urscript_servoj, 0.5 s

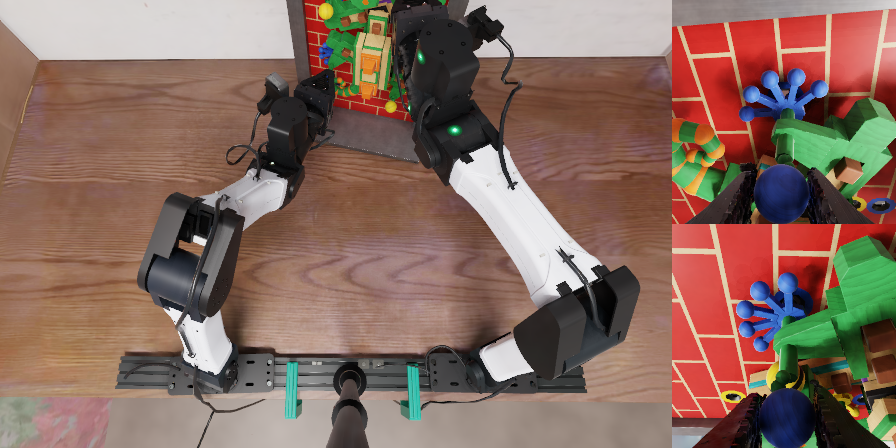R joints 25 95 87 8 19 87, 504 -81 422, 100 9 -1, 0 -7 -100, 24. L joints -23 111 64 41 0 -86, 531 42 213, 93 -36 -10, 6 -12 99, 23. Camera 0 21 873, 34 1 -94, 0 -100 -1
servoj([0.4444, 1.6514, 1.5265, 0.1346, 0.3268, 1.5103]) # right
rq_move(191) # right
servoj([-0.3943, 1.9374, 1.1137, 0.7170, 0.0052, -1.5093]) # left
rq_move(192) # left

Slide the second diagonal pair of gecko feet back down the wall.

servoj([0.4381, 1.6503, 1.5224, 0.1380, 0.3335, 1.5154]) # right
rq_move(222) # right
servoj([-0.3913, 1.9622, 1.1233, 0.7232, 0.0078, -1.5087]) # left
rq_move(221) # left
